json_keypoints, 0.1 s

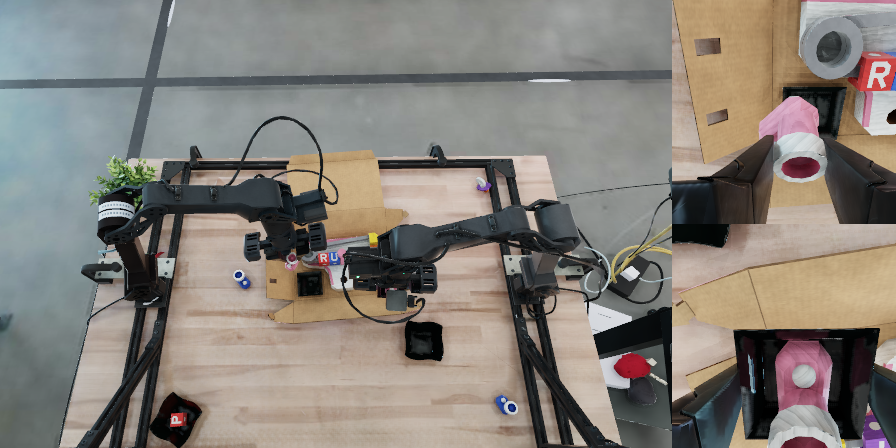R -13 -117 93, 1 0 -100, 6 100 0, 61. L 47 110 122, -13 -12 -98, 11 -99 10, 26. Camera -305 10 1041, 43 0 -90, -1 -100 0
{"right": {"points": [-13.9, -117.1, 213.1, -15.5, -157.4, 93.0, -10.9, -76.3, 93.2]}, "left": {"points": [62.1, 124.2, 240.2, 49.3, 87.2, 124.5, 44.0, 133.1, 119.7]}}

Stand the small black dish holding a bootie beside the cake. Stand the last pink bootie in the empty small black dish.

{"right": {"points": [24.6, -99.0, 200.4, 27.9, -133.5, 80.3, 24.8, -64.0, 80.4]}, "left": {"points": [56.9, 112.2, 221.6, 40.9, 73.5, 107.8, 25.0, 103.4, 105.0]}}
